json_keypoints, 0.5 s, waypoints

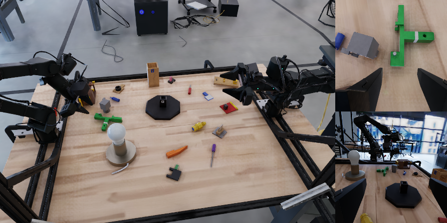R 22 -226 193, 18 98 1, 98 -18 8, 80. L 99 314 71, -4 -51 -86, -96 26 -11, 43. Camera -659 95 726, 72 -11 -69, -15 -99 0
{"right": {"points": [0.3, -344.2, 191.7, -26.9, -217.1, 188.7, 71.0, -235.3, 196.8]}, "left": {"points": [103.7, 375.7, 174.2, 69.0, 322.6, 67.5, 129.7, 306.4, 74.6]}}

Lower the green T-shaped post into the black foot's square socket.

{"right": {"points": [0.2, -344.2, 191.8, -26.8, -217.1, 188.6, 71.0, -235.3, 196.7]}, "left": {"points": [107.5, 375.5, 169.0, 71.7, 328.2, 60.0, 132.0, 310.9, 65.9]}}
